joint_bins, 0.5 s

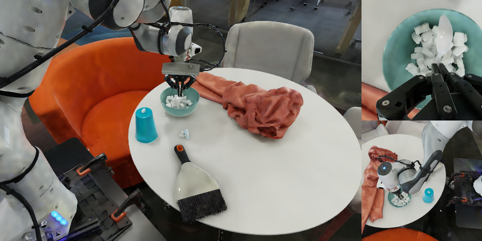R joints -15 38 28 -107 -26 138 -16, 617 124 85, -2 -1 -100, -66 75 1, 6. Camera 28 -496 701, 51 54 -67, 72 -69 -1

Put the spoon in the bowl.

128 129 127 129 128 128 128 7
